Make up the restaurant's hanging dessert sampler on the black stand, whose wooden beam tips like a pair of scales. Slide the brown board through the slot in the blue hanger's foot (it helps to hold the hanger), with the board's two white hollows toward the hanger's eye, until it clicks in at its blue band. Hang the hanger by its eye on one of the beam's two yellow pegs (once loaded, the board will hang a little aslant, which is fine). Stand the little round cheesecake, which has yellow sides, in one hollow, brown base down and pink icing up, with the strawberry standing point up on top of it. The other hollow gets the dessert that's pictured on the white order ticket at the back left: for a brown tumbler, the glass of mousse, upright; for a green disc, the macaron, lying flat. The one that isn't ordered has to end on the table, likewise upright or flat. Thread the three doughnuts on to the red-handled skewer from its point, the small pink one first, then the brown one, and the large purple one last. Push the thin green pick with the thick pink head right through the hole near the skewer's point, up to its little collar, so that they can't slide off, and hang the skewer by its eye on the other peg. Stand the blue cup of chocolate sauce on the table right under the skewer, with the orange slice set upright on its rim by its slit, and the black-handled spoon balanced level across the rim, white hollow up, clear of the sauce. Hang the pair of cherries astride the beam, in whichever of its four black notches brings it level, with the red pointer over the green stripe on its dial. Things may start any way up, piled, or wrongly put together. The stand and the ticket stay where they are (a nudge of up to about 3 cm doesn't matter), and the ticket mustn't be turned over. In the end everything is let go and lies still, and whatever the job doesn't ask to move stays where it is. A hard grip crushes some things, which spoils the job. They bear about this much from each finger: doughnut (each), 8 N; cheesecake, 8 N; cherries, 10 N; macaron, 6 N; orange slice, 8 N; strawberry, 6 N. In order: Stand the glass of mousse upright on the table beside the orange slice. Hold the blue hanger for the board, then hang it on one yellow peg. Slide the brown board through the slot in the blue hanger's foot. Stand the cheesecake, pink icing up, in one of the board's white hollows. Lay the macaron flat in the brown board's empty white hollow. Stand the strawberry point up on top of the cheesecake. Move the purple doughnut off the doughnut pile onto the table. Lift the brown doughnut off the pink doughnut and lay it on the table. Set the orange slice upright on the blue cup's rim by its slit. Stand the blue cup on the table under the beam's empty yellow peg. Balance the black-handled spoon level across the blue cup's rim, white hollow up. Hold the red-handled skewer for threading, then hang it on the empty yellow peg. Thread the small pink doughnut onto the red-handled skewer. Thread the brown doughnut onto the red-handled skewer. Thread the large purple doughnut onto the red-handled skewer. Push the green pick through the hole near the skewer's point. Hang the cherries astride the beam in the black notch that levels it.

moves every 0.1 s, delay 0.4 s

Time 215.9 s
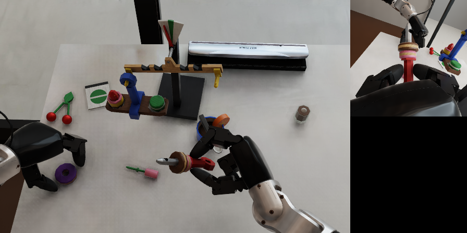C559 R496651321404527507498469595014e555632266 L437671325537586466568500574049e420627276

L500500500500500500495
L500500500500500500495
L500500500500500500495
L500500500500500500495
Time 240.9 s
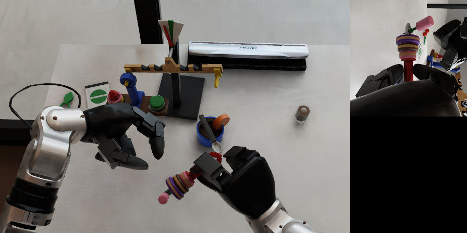C559 R498654319428547552453413514014e554632268 L478639318573509432562534571022e434635282

R501497500516493485491 L483505507511495522500
R502496501516493485491 L483505508513496521500
R503494504515494485491 L482505508514497520500
R503493507515494485491 L482504508515498520500
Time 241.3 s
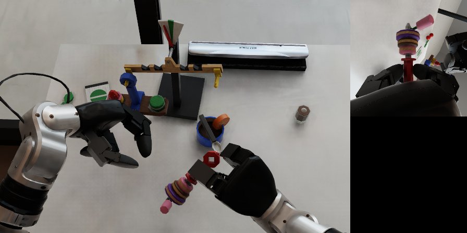C559 R498653318432549554439421496014e555630270 L474640319572530437550540577022e430632283

R504489511515494486491 L482503509515499520500
R505487514515494486491 L482503509515498520500
R507485517515494485491 L481503509515498520500
R507483520515494485491 L481503509516498521500
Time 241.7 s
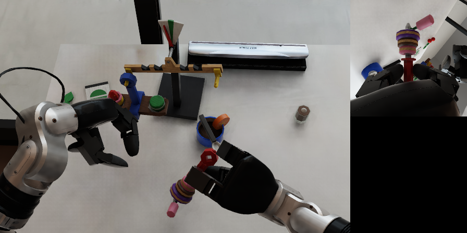C559 R498651319435550557428435476014e557627272 L469642320563554444539539583022e426628283

R508482522515494485491 L480502510516498521500
R509481524515495486491 L481502510516498520500
R510480525515495486491 L480503511516500519500
R511479525515495486491 L480503512517502519500
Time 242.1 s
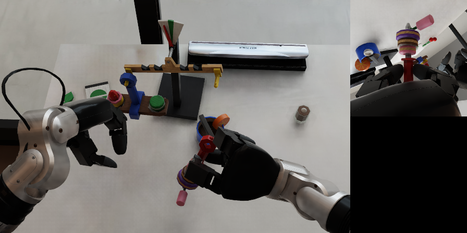C559 R499646323438550561422455457014e558622277 L464644322547575454532534588022e423625282

R511479526515496486491 L480503513517504519500
R511479526515496486491 L480505512517505519500
R509486518510498491491 L480505513517506519500
R507494510505501496491 L480505513517507518500
